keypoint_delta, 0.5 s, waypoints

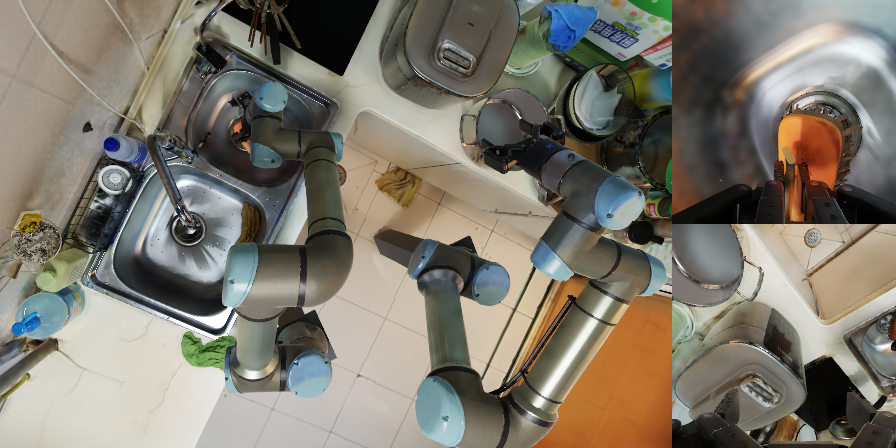R 510 917 114, -18 87 46, -90 4 -43, 87. L -15 1435 154, -20 96 -19, 78 28 56, 13. Camera 1552, 17 98 -7, 98 -17 0

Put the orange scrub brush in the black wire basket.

R500500500504500502496500498 L514361456484498506502505522
